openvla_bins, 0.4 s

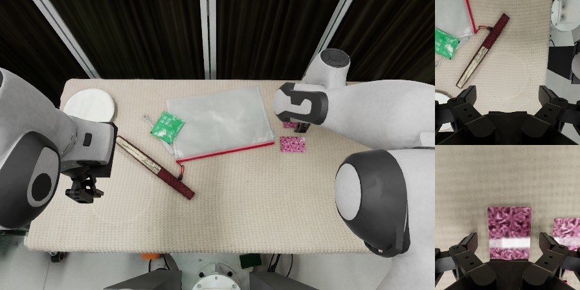R 277 -93 946, -1 35 94, -3 93 -35, 85. L -250 59 583, 3 36 93, -1 93 -36, 85. Camera 864, 0 -36 -93

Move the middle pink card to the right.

128 128 128 128 128 128 254 128 128 128 128 128 128 255
